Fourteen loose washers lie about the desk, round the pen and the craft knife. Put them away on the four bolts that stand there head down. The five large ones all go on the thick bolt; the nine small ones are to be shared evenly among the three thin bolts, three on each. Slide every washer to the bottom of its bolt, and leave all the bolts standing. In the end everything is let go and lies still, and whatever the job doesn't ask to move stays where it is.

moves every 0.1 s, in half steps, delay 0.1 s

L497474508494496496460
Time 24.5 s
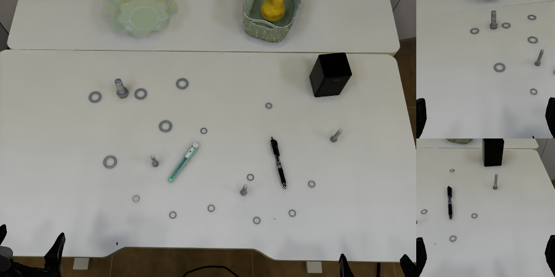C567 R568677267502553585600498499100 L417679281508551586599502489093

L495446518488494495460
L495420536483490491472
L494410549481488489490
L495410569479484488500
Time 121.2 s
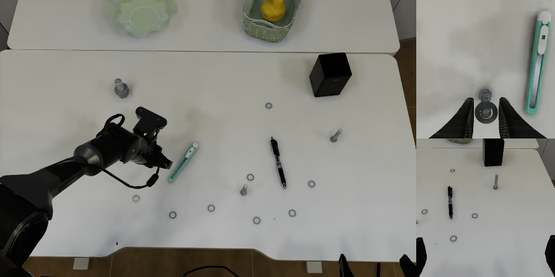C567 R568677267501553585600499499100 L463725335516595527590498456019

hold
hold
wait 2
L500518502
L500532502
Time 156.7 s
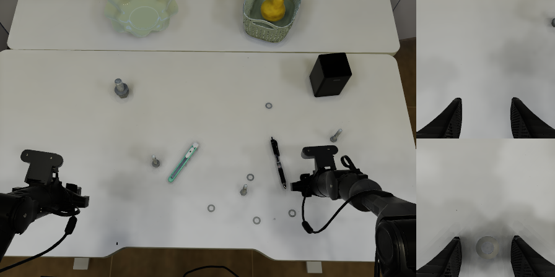C567 R562737320497596526600501509034 L423701306507590543599498489039

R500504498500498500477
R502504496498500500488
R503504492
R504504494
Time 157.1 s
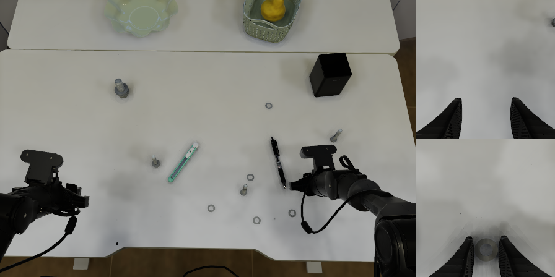C567 R561737320497596527600501510019 L423701306507590543599498489039

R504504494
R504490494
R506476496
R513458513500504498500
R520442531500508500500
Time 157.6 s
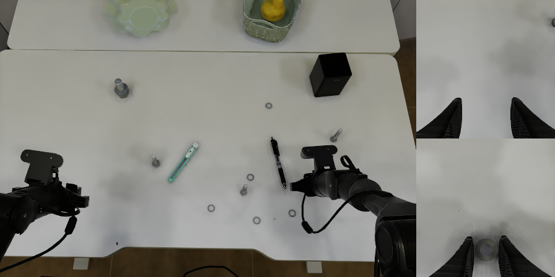C567 R562737318497597523600501509019 L423701306507590543599498489039

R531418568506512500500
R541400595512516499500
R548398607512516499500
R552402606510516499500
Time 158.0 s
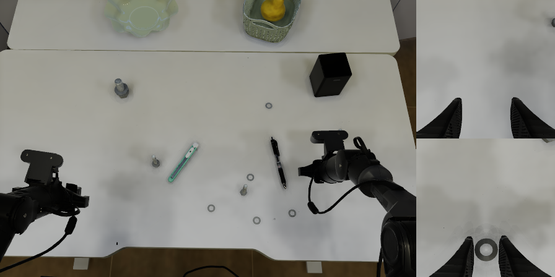C567 R569725332499597523600501500019 L423701306507590543599498489039

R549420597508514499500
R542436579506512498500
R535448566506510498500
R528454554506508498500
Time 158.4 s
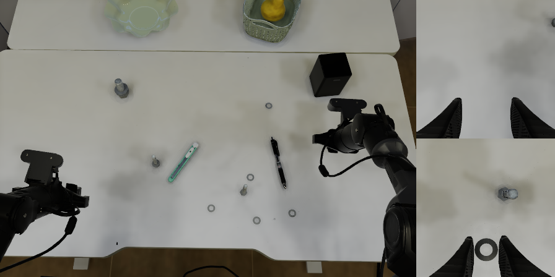C567 R575719342500597523600501494019 L423701306507590543599498489039

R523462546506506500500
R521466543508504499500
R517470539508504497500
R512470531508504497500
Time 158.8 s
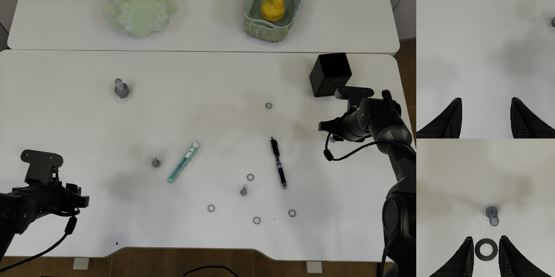C567 R579719348501598522600501491019 L423701306507590543599498489039

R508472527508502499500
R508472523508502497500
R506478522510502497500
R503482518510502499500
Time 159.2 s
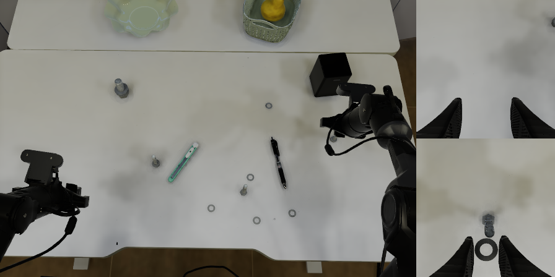C567 R580719349501598521599501490019 L423701306507590543599498489039

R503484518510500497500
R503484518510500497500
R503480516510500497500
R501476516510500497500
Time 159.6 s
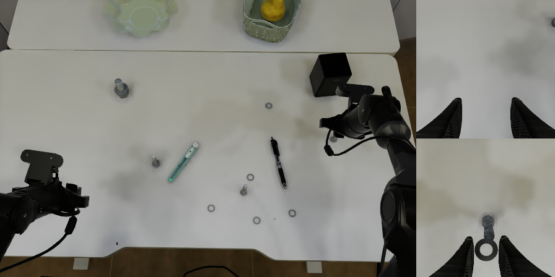C567 R580721349501598521599501490019 L423701306507590543599498489039

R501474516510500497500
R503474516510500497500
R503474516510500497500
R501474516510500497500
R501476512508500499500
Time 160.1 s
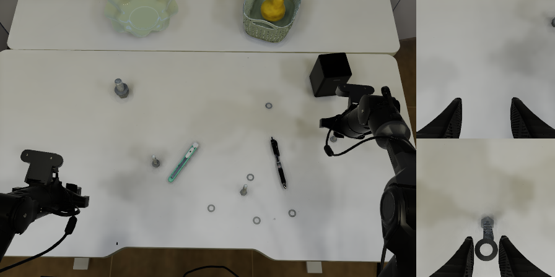C567 R580720350502597523599501490019 L423701306507590543599498489039

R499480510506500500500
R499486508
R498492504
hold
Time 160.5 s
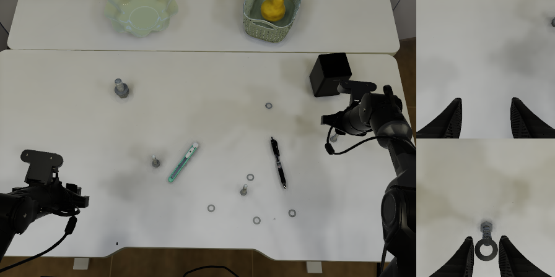C567 R580718351502597525599500490019 L423701306507590543599498489039

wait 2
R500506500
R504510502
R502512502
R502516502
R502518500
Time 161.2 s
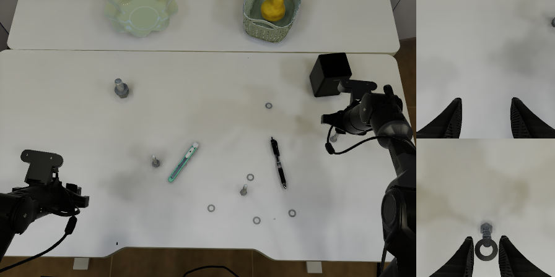C567 R580718352502596526599500490019 L423701306507590543599498489039

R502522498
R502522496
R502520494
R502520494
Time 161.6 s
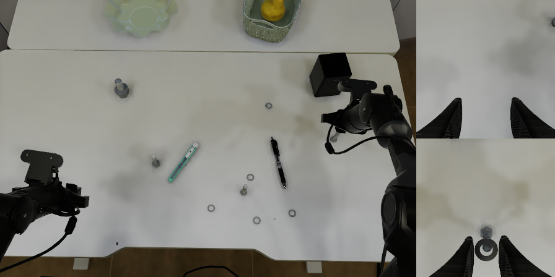C567 R581718352502596527599500490019 L423701306507590543599498489039

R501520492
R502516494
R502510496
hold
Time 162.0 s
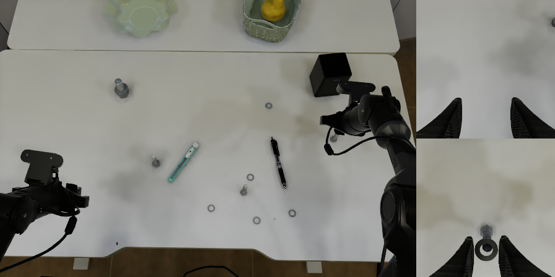C567 R581720352502597525599500490019 L423701306507590543599498489039

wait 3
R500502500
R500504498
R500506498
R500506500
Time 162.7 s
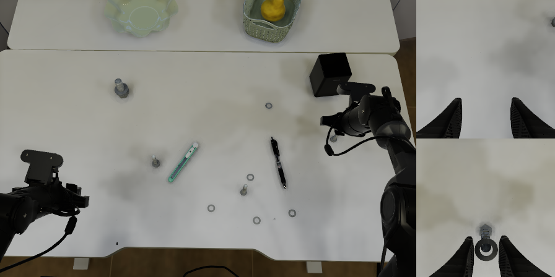C567 R581721351502597525599500489019 L423701306507590543599498489039

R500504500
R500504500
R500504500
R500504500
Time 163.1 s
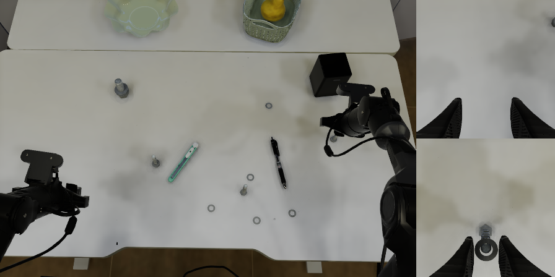C567 R581722351502597525599500489019 L423701306507590543599498489039

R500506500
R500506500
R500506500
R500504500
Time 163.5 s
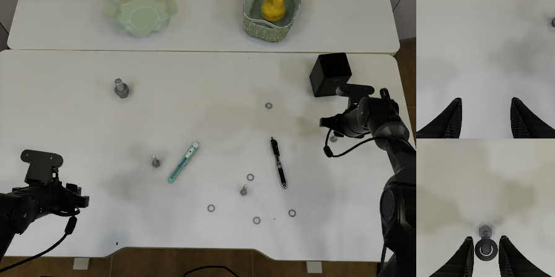C567 R581723351502597525599500489019 L423701306507590543599498489039

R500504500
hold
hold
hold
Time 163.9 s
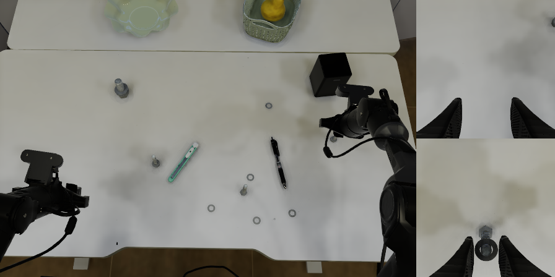C567 R581723351502597525599500489019 L423701306507590543599498489039

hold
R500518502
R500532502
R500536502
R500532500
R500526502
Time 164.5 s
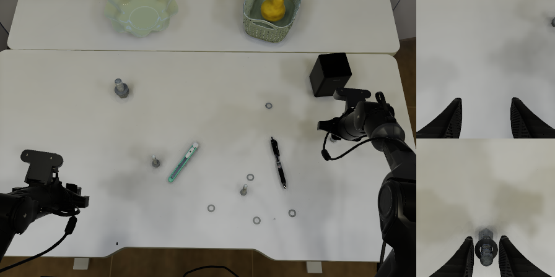C567 R581729351502597525599501489019 L423701306507590543599498489039

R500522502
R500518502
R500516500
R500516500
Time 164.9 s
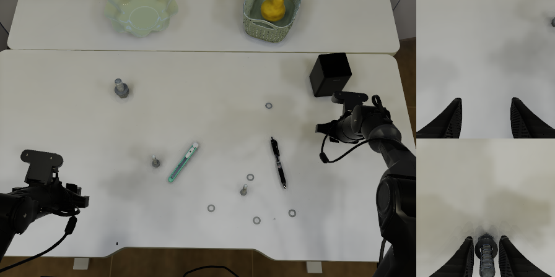C567 R581732352502597525599501490019 L423701306507590543599498489039

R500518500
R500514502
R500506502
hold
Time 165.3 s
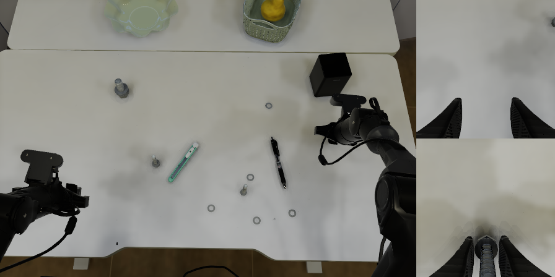C567 R581734351502597525599501490019 L423701306507590543599498489039

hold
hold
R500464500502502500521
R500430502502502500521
